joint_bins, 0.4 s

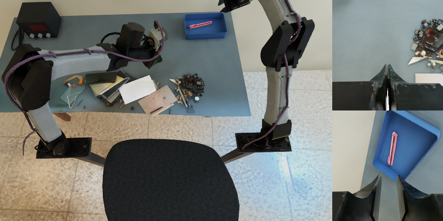R joints 12 136 138 -61 7 82, 560 -270 160, 53 -1 -85, -81 -31 -50, 25. L joints -46 109 72 3 11 7, 341 6 103, 43 -72 -54, -86 -52 0, 0. Camera -155 -13 780, 36 0 -93, -3 -100 -1

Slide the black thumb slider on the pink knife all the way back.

done
